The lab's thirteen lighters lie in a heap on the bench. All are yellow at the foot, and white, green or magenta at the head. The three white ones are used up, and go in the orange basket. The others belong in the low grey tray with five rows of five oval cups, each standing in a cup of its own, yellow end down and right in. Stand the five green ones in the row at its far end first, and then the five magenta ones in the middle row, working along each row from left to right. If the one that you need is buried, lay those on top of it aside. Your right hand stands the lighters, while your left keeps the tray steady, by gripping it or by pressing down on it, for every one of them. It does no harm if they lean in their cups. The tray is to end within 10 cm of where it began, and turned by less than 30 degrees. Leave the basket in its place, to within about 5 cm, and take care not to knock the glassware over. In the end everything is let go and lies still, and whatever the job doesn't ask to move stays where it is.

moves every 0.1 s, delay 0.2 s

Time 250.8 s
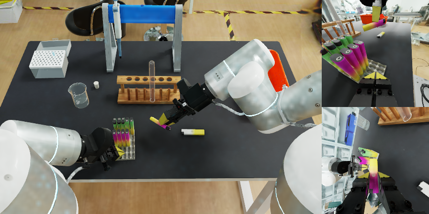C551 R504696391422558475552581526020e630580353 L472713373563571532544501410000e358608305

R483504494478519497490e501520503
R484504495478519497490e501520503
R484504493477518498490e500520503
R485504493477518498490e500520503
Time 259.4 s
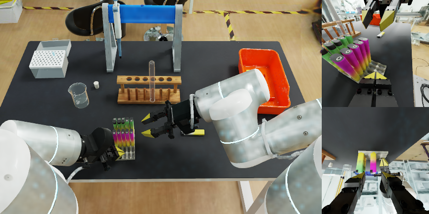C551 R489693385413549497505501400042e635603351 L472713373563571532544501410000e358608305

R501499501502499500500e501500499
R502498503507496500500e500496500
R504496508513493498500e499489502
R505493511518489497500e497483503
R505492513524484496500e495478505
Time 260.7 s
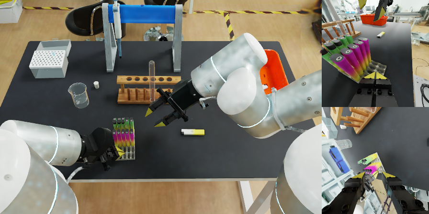C551 R496689390430570489569565469042e628578355 L472713373563571532544501410000e358608305

R523515507530458487500e475467509
R527518505526457485500e473469508
R531519506523458484500e473472508
R532518511521459485500e473475507
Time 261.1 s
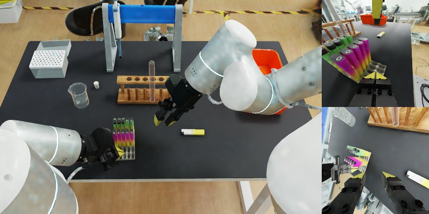C551 R505695389452587487576548544042e619564358 L472713373563571532544501410000e358608305

R534518512517461485500e473478507
R534517512514464485500e474481507
R532514514511468485500e477484506
R529511513508473487500e480488505
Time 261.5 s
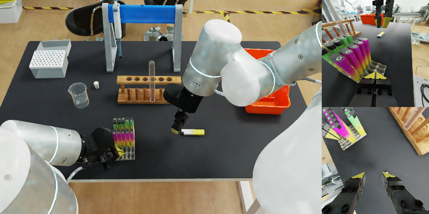C551 R520703391479598492541516590042e609554360 L472713373563571532544501410000e358608305

R522507514506478490500e483491504
R517505511504484492500e487493503
R509503508503491495500e492497502
R503501505502497499500e497499501
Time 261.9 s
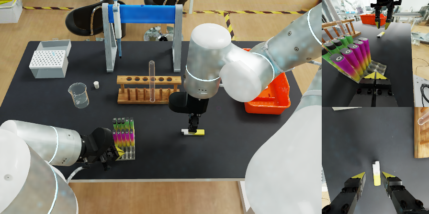C551 R531707394499600498508502600042e602549362 L472713373563571532544501410000e358608305

R500501502
hold
R502501500
hold
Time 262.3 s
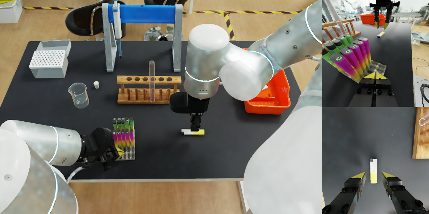C551 R532707396501600500503500600042e600549362 L472713373563571532544501410000e358608305

hold
hold
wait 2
R500506501500499500489
R499511501500499500489
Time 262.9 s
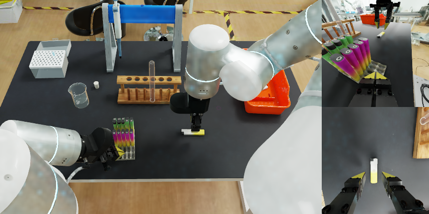C551 R533707396501600500502500600042e600549362 L472713373563571532544501410000e358608305

R499515500499500499493
R499515500
R499514500
R500512500
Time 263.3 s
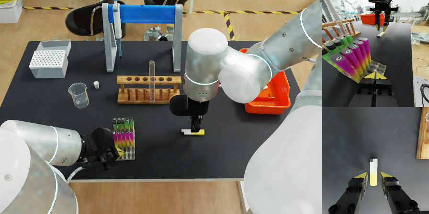C551 R533711396501600500502500600031e598551365 L472713373563571532544501410000e358608305

R500510499
R500509500
R500506500
R500504500
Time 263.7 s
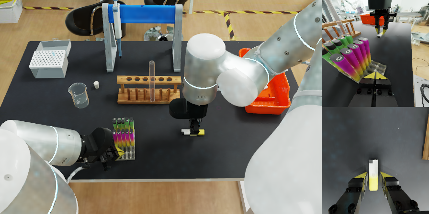C551 R533715396502600499502501600031e596554367 L472713373563571532544501410000e358608305

R499502500500500501481
R499501500500500501481
R500501499500500500488
R500500499500500500492
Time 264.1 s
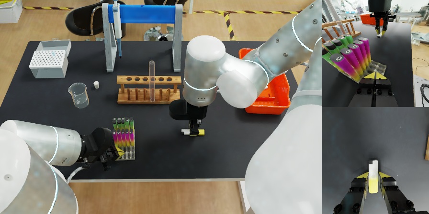C551 R533717397501600499502501600022e596555368 L472713373563571532544501410000e358608305

R500500500500500500492
R500500500500500500492
R500496499
R500492499
R499482500
R498474501
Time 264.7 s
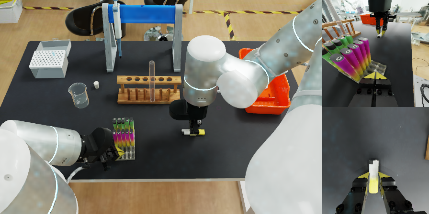C551 R533716396501600499502501600021e597554368 L472713373563571532544501410000e358608305

R497467502
R497465501
R496464501
R496464501
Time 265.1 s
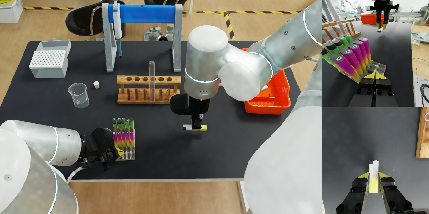C551 R533707396502600499502501600021e600549362 L472713373563571532544501410000e358608305

R496476502
R497489502
R498497500
R499499499
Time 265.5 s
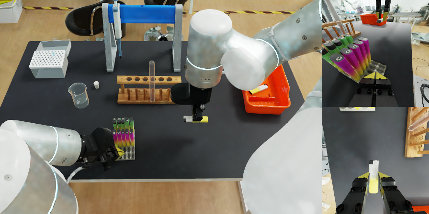C551 R533697397501600499502501600021e604543355 L472713373563571532544501410000e358608305

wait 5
R502499507501502500490e501501500
R508498524502508499490e507505499
R519495550504516499490e515512499
R531491575506524500490e522518498
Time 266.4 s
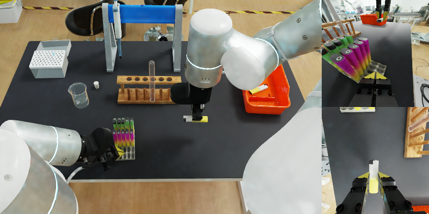C551 R533697397501600499504501600021e605543355 L472713373563571532544501410000e358608305

R546490591507532500490e527524498
R561489599506538500490e529530498
R574488599505542500490e530535498
R585489593504545501490e530538497
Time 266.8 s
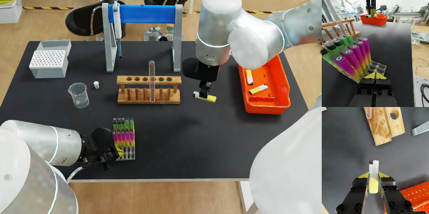C551 R545694424502600504540495592021e613551355 L472713373563571532544501410000e358608305

R592492582503546502490e528540497
R595498566501545502490e524541497
R592503550499543503490e521540498
R584507536498539503490e516537498
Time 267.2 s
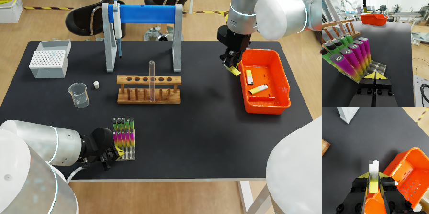C551 R575691455503600505586495551020e624565354 L472713373563571532544501410000e358608305

R573509523497532503490e512532498
R556509514497524502490e508525499
R536507508498515501490e505515499
R516504504500507500490e502507500
